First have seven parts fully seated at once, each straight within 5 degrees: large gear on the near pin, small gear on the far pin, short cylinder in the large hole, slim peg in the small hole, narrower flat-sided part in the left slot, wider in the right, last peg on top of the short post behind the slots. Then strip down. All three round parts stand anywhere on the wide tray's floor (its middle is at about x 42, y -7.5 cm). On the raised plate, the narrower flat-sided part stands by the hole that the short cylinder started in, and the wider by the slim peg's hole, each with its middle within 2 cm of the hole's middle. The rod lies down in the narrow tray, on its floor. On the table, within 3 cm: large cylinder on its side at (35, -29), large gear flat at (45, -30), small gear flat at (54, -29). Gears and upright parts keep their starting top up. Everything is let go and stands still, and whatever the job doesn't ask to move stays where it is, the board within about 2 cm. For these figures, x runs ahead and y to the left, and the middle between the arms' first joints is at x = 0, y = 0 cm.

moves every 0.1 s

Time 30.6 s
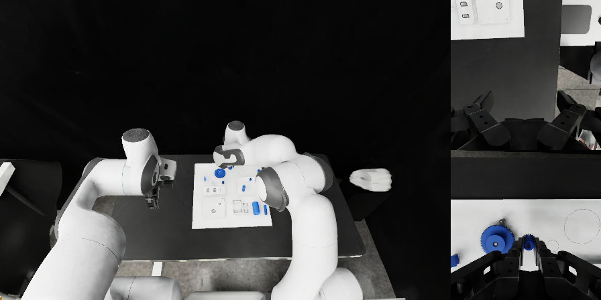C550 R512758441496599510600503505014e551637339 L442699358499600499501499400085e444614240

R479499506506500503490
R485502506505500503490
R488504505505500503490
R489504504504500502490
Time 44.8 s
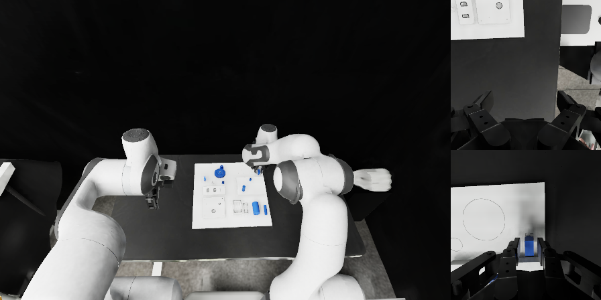C550 R553767438500600500600500500024e566637342 L442699358499600499501499400085e444614240

R501498499
R501498499
R501498499
R501498499
R500498499
R501498499
R500498499
R500498499
R501498499
R500498499
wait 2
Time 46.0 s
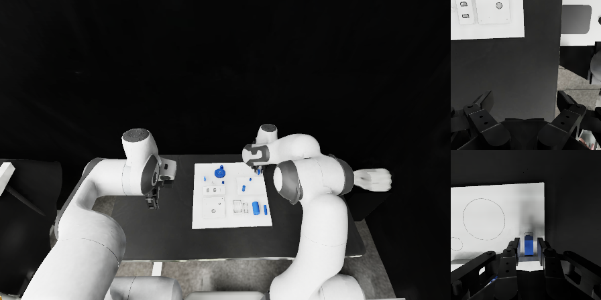C550 R553766438500600500600500500024e566637342 L442699358499600499501499400085e444614240

hold
hold
R500500500500500500476
R500500500500500500476
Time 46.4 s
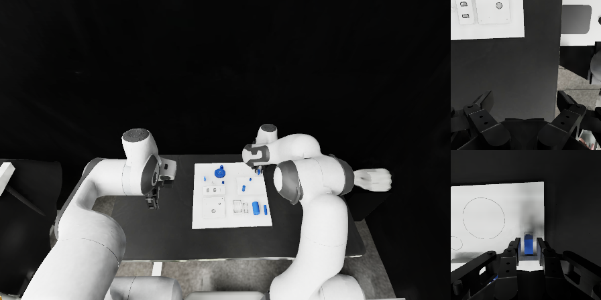C550 R553766438500600500600500501017e566637341 L442699358499600499501499400085e444614240

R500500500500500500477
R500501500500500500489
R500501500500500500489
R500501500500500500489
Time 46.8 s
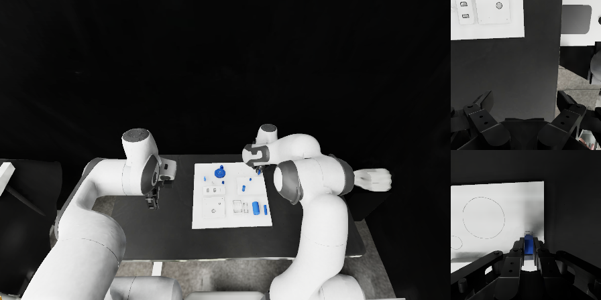C550 R554766438500600500600500501011e566637341 L442699358499600499501499400085e444614240

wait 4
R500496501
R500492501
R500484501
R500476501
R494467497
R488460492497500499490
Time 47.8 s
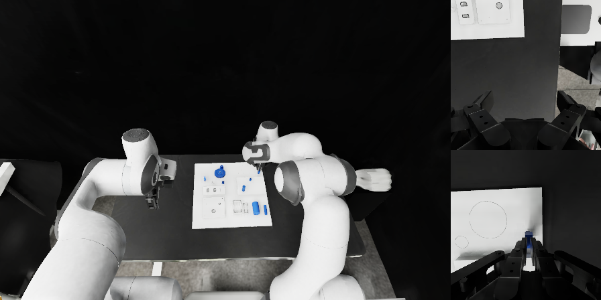C550 R553760439501600502600499501005e565634339 L442699358499600499501499400085e444614240

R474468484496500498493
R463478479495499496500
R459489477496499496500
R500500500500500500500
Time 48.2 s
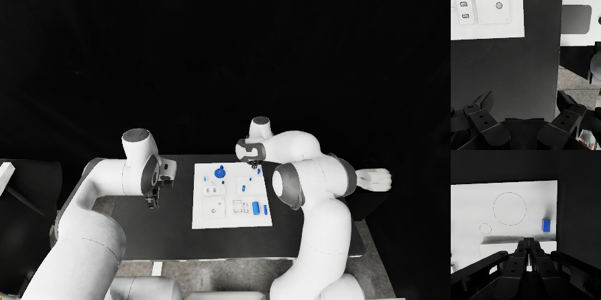C550 R544753435503600500600497501002e563630335 L442699358499600499501499400085e444614240

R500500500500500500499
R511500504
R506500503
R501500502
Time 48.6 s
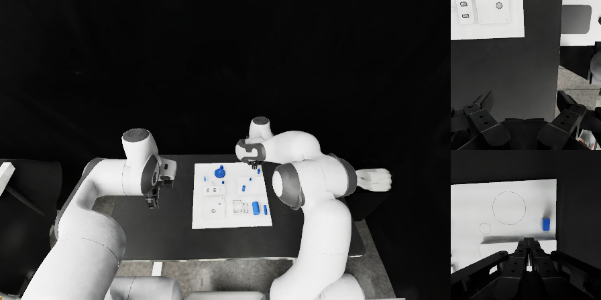C550 R545753435503600500600497500002e563630335 L442699358499600499501499400085e444614240

hold
hold
R511498507500498502525
R521497511500497503525
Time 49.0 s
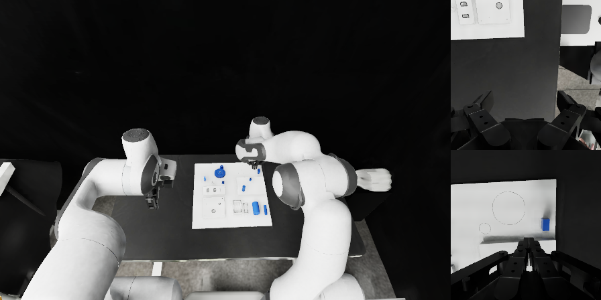C550 R546753436503600500600497501009e563630335 L442699358499600499501499400085e444614240

R524497513500497503524
R521504513500498504511
R513511511499499504500
R505517509499499504500
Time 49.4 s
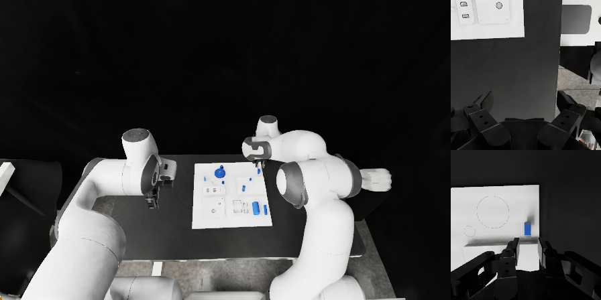C550 R554753437503600500600497502026e566630336 L442699358499600499501499400085e444614240

R500520510499499504500
R498520511500499504500
R499517511500499504500
R499516511500499504500
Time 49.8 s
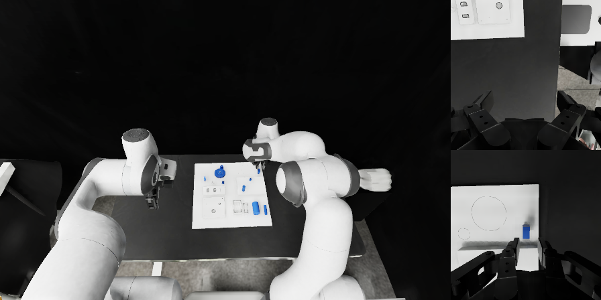C550 R554757438503600500600497503026e566632337 L442699358499600499501499400085e444614240

R499515510500499504500
R498515509500499504500
R497513509500500504500
R496510509499500504500
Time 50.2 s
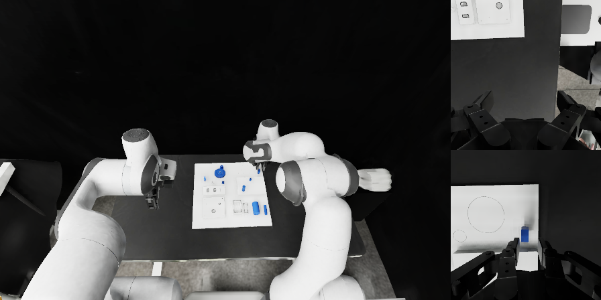C550 R555759438503600500600497503026e566633339 L442699358499600499501499400085e444614240

R496508509499500504500
R496506509500500504500
R496506508500500504500
R496506507499500503500
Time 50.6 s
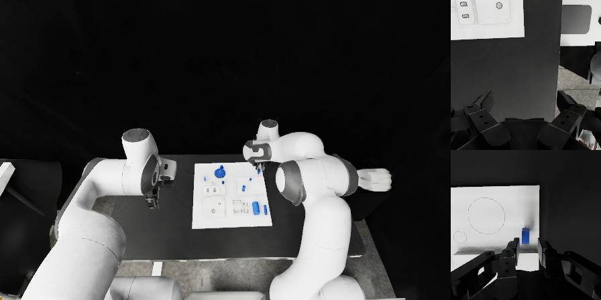C550 R554760439502600500600498503026e566634339 L442699358499600499501499400085e444614240

R497505507
R498504505
R499503503
hold
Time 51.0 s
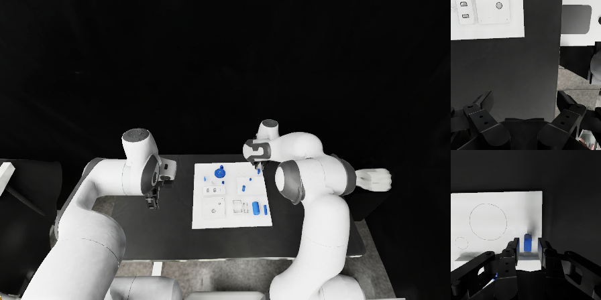C550 R554761441500600500600500503026e567636341 L442699358499600499501499400085e444614240

R500498498
R500497497
R500497497
R500498497
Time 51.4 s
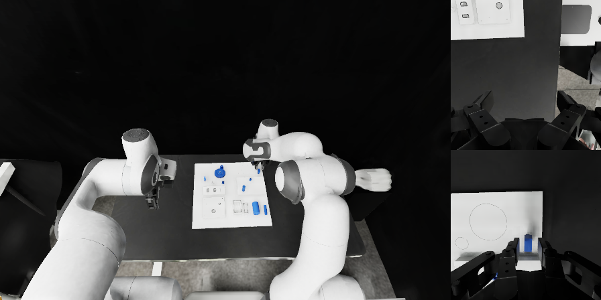C550 R554762441500600499600500503026e567636341 L442699358499600499501499400085e444614240

R500498497
R500498497
R500498498
R500498498
R500498498
R500498498
R500498498
R500498498
R500498498
R500499498
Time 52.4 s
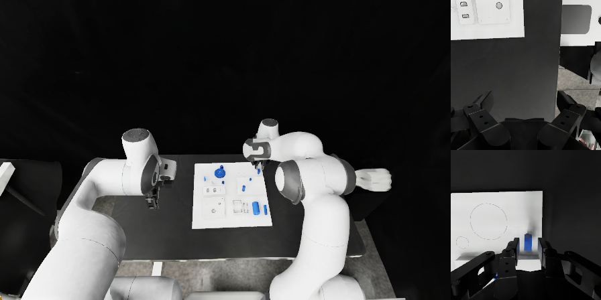C550 R554761441500600499600500503026e567636341 L442699358499600499501499400085e444614240

R500500497
R500501497
R500501498
hold
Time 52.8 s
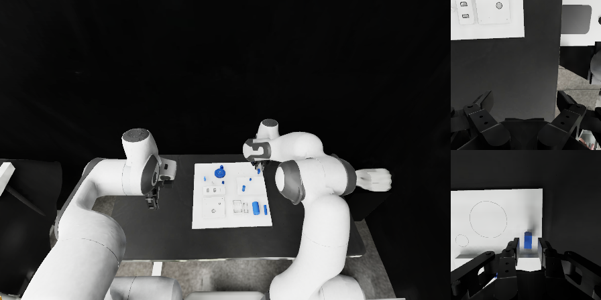C550 R554761440500600499600500503026e567636341 L442699358499600499501499400085e444614240

hold
R500504500
R500508499501501500500
R500510499501502500500
R500511500
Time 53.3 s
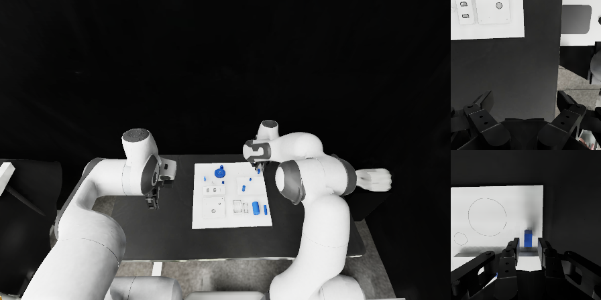C550 R554762439500600498600500503026e567636341 L442699358499600499501499400085e444614240

R500511502502503500500
R500511503502503500500
R500512504502503500500
R500513505502503500500
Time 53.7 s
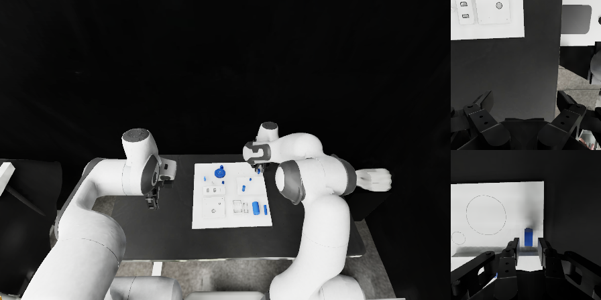C550 R554764438500600498600500503026e567636341 L442699358499600499501499400085e444614240

R500511506502503500500
R501510506502502500500
R501509507
R501509507
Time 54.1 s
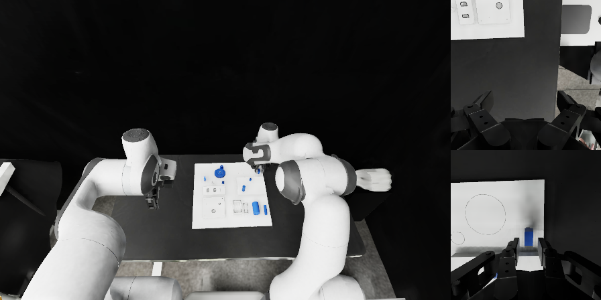C550 R554764437500600499600500502026e567636341 L442699358499600499501499400085e444614240

R501508508
R501508508
R501508507
R501507506
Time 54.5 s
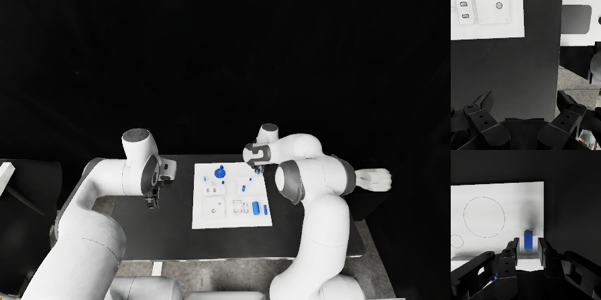C550 R554766438499600500600501501026e567636341 L442699358499600499501499400085e444614240

R500504505
R499501505
R499499504
R499498503
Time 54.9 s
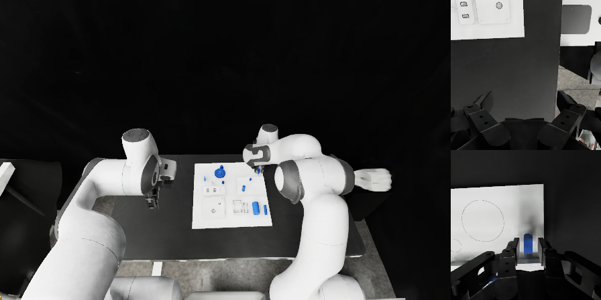C550 R554767439499600500600501501026e567637342 L442699358499600499501499400085e444614240

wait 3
R501500498
R501500498
hold
hold
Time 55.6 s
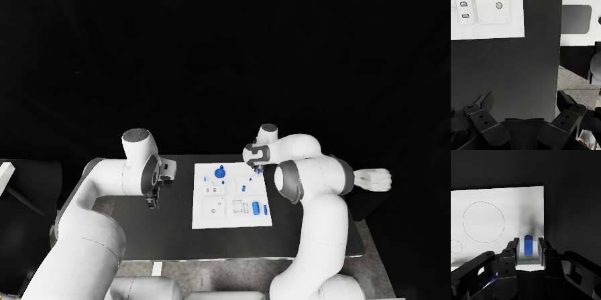C550 R554767439499600501600501501026e566638342 L442699358499600499501499400085e444614240

hold
hold
hold
R500499500500500500474
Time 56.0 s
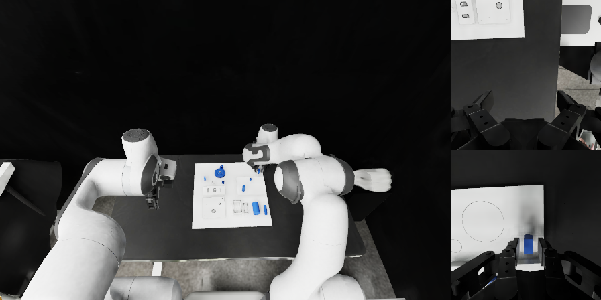C550 R554767439500600500600500501025e566638342 L442699358499600499501499400085e444614240

R500499500500500500474
R500499500500500500476
R500500500500500500489
R500500499500500500489
R500500499500500500489
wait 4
R500496499
R500492499
R500483499
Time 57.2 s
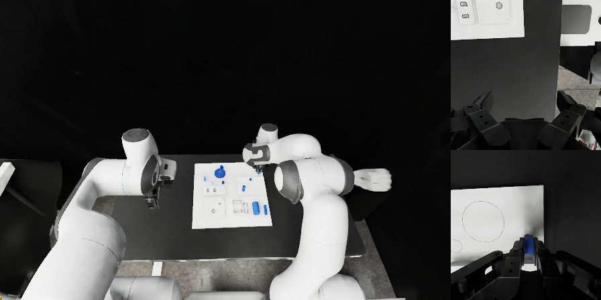C550 R554766439500600500600500501011e566637342 L442699358499600499501499400085e444614240

R500475499
R494463497
R488455493499500499490
R474462486499500497490
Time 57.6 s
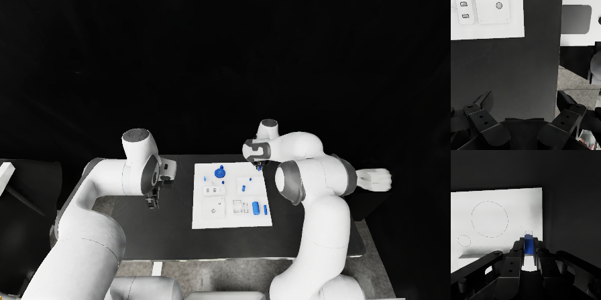C550 R553759439500600499600500500011e566634339 L442699358499600499501499400085e444614240

R463473480498499496490
R458485477498499495490
R457494473497498494490
R460498472497498494490
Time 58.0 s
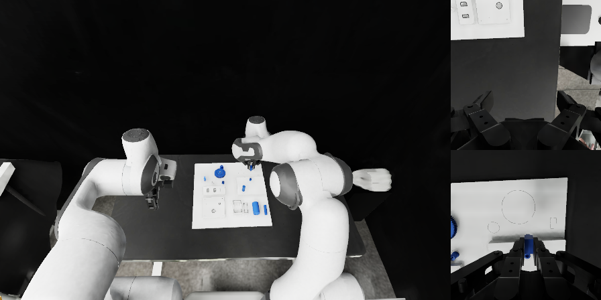C550 R539754434504600497600496501011e560631336 L442699358499600499501499400085e444614240

R464498473498498494490
R465496474498499494490
R464494473498499494490
R465493474498498494490
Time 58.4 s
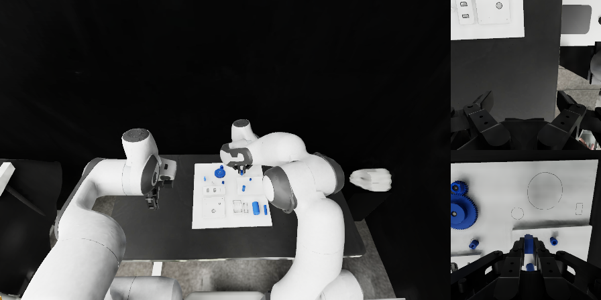C550 R527755428509599494600491502011e555631335 L442699358499600499501499400085e444614240

R464493474498498494490
R463493475498498494490
R465493476498498494490
R464493478498498494490
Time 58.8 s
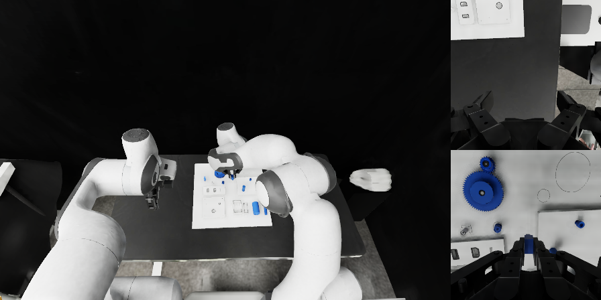C550 R514755420514599491599486504011e550631333 L442699358499600499501499400085e444614240

R463493479499498494490
R463493482499498494490
R462496483499498494490
R463499485498498494490
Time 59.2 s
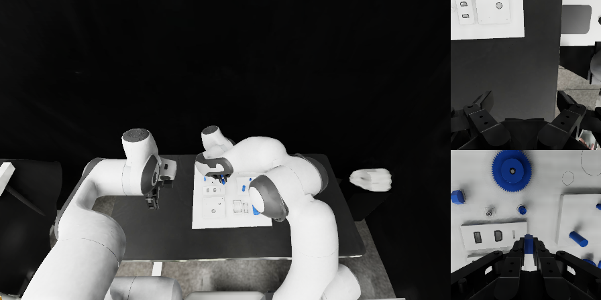C550 R503753412519598489598482505011e545631331 L442699358499600499501499400085e444614240

R467502488499499495490
R474504493499499496490
R483511498500499497490
R491516501
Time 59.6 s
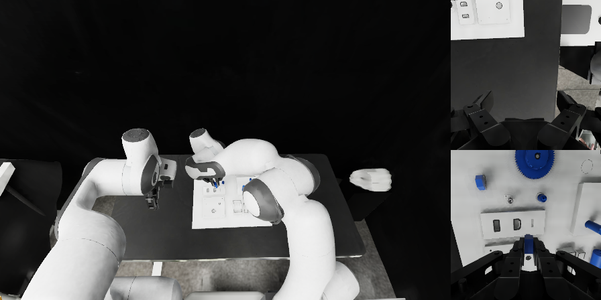C550 R495754408522597488597478506011e541632331 L442699358499600499501499400085e444614240

R495518503
R496518504
R495515505501499499490
R494513505
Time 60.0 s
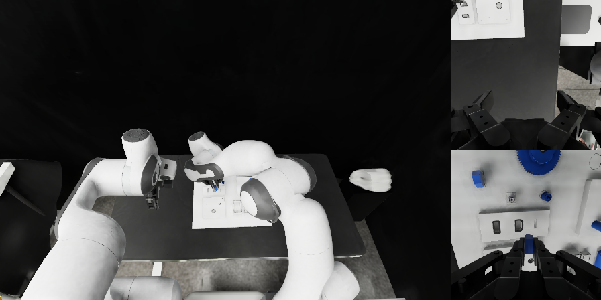C550 R494758407524596486597477506011e540635332 L442699358499600499501499400085e444614240

R494512506
R495512506
R495512507
R496510507
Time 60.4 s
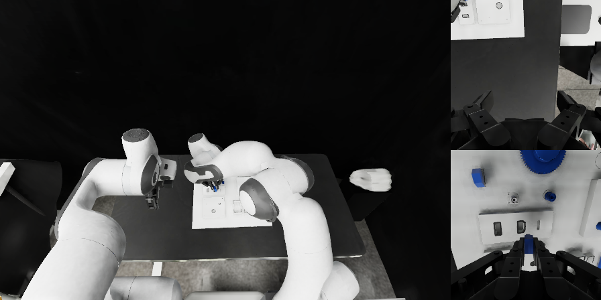C550 R494761407524596486597477506011e539636333 L442699358499600499501499400085e444614240

R496507507
R496505507
R496504507
R496503507
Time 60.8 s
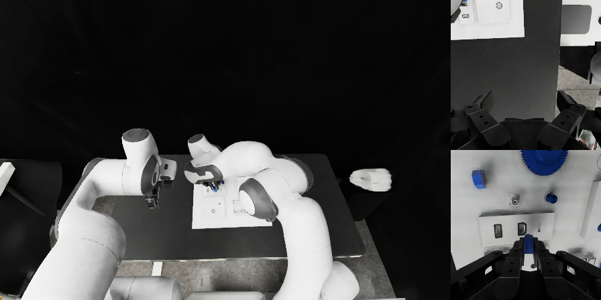C550 R494762407524596487597477506011e539636334 L442699358499600499501499400085e444614240

R497503506
R498503503
R499502502
hold
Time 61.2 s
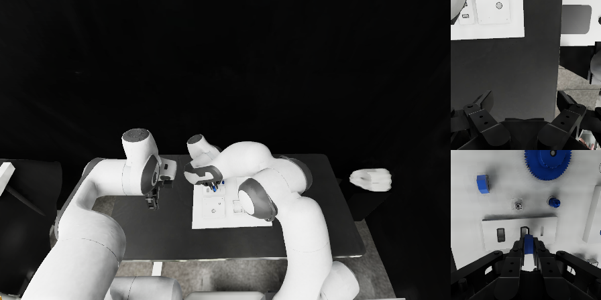C550 R493762408524596488597477507011e538637334 L442699358499600499501499400085e444614240

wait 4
R501501499
R500503499
R500505499
R500506499
R500506500
R500506500
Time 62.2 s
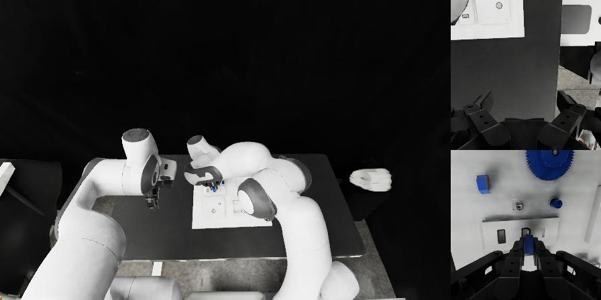C550 R493764408524596488597477507011e538638335 L442699358499600499501499400085e444614240

R499504501
R498503502
R498502503
R497502504
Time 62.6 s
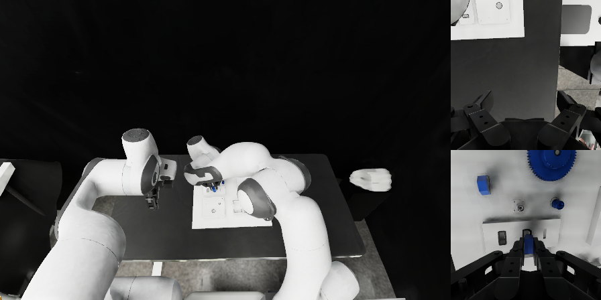C550 R492764409524596488597477507011e538638335 L442699358499600499501499400085e444614240

R497503504
R497503504
R498503503
R499503502
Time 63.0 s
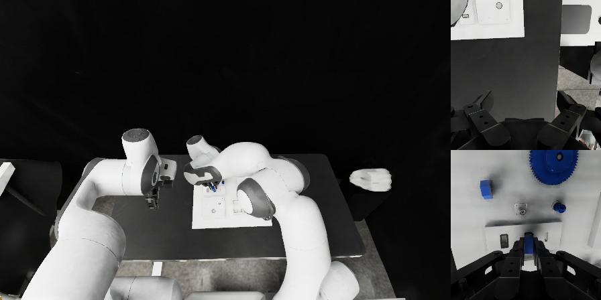C550 R492765410524597489597477507011e538639336 L442699358499600499501499400085e444614240

R499502501
R500502501
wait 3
R500502500
R500502500500501501490
R500502500501501503490
R501502500503501506490
R502503499504500509490
R502503499506500512490
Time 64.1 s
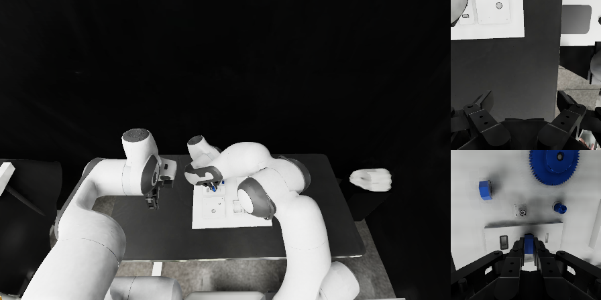C550 R492766410522597489598479506011e539639336 L442699358499600499501499400085e444614240

R503504498508500515490
R503504498509500516490
R504504498510499517490
R504504497509499515490
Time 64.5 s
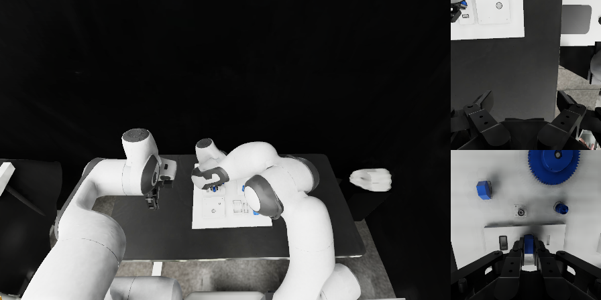C550 R493767409510599495599490504011e543635335 L442699358499600499501499400085e444614240

R504503497508499514490
R503502497505499510490
R503502497503499507490
R503502497502499505490
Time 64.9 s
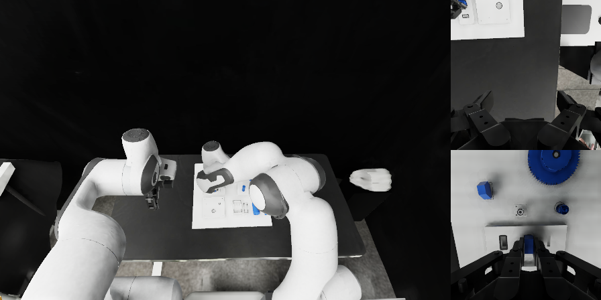C550 R493767409503600499600497504011e546633334 L442699358499600499501499400085e444614240

R503502497502499504490
R503502497502499504490
R503502497502499504490
R502502497501499504490
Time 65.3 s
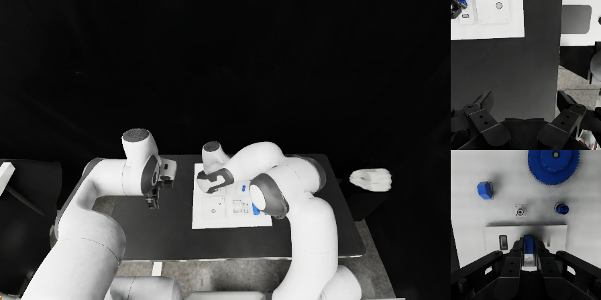C550 R493767409503600499600497504011e546633334 L442699358499600499501499400085e444614240

R503502497501499503490
R502502497501499503490
R502502497501499503490
R502501497501499503514
R503499497501499503510
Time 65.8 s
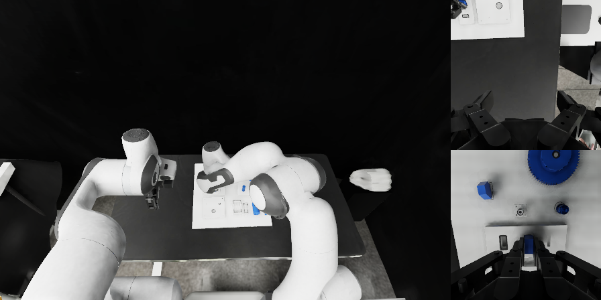C550 R493767409502600500600498504016e546633334 L442699358499600499501499400085e444614240

R503499497501499503510
R503498496501499503500
R504496494
R504494493
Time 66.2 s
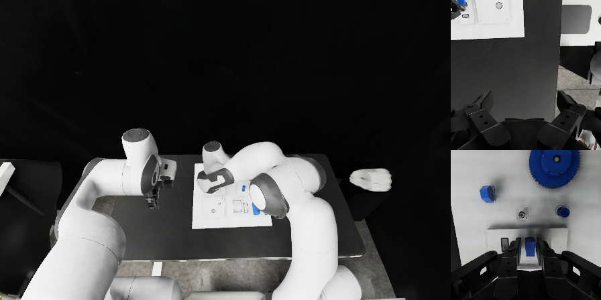C550 R492767410501600501600499503021e546633334 L442699358499600499501499400085e444614240

R505488492
R505482491
R505473491
R505466491
